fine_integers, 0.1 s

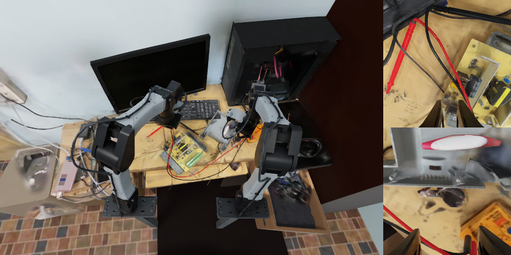R 311 -246 90, 1 12 -99, 87 -50 -5, 49. L 324 79 111, 12 -3 -99, -37 -93 -2, 15. Camera -145 -8 893, 51 -1 -86, 1 -100 2
31084,-24577,8958,-26372,-15193,-1060,4940,32404,7931,11127,30768,-5915,1865,1475

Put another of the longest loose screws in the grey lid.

31373,-24454,7806,-26657,-15401,-1243,4942,30874,11274,11952,30744,-5965,671,1964
